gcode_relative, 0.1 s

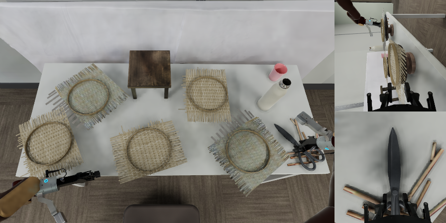R 422 -648 31, 21 6 -98, 60 -79 8, 31. L 265 241 118, 28 -94 -17, -5 17 -98, 25. Camera 150 -7 994, 40 -2 -91, 1 -100 3

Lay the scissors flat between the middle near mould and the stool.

T1 G91 G1 X0.5 Y0.4 Z-2.7 A0.0 B0.0 C0.0 S31.7
T2 G91 G1 X0.0 Y0.0 Z0.0 A0.0 B0.0 C0.0 S26.4
